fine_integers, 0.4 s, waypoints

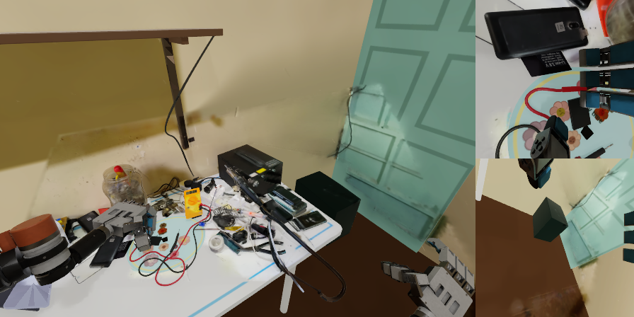R 565 -517 -8, 70 10 -70, -11 99 3, 141, tips -102 -34 150, -164 -201 127, -135 -219 125, -105 -236 123. L 636 320 22, -13 3 -99, 94 32 -12, 34, tips -100 66 135, -97 112 134, -71 127 132, -42 138 125. Base. Camera 124 -1 655, 86 1 -51, 0 -100 -1
56536,-51709,-817,-1086,23506,897,14135,-10171,-3379,14953,-16386,-20051,12700,-13480,-21903,12475,-10511,-23649,12288,63591,31955,2205,-17574,-24523,815,3436,-9972,6579,13538,-9718,11219,13366,-7054,12739,13176,-4169,13792,12459,0,0,0

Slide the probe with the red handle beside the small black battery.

56543,-51707,-820,-1080,23506,891,14152,-10173,-3364,14956,-16387,-20052,12699,-13481,-21904,12474,-10530,-23676,12269,62540,32252,2186,-17596,-24523,827,3639,-9958,6628,13508,-9701,11191,13351,-7035,12706,13157,-4158,13771,12445,-23,13,-2
